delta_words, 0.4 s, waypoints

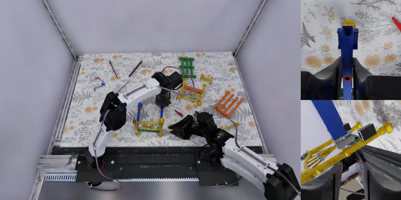R 97 844 325, -73 52 43, 32 83 -46, 29. L 50 853 466, 2 97 26, 100 1 -9, 13. Camera 949, -2 86 51, 100 2 0

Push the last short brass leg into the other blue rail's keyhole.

R right 1 down 1 near 1 tipaway 0 open 1 L right 3 down 5 near 4 tipaway 0 close 13
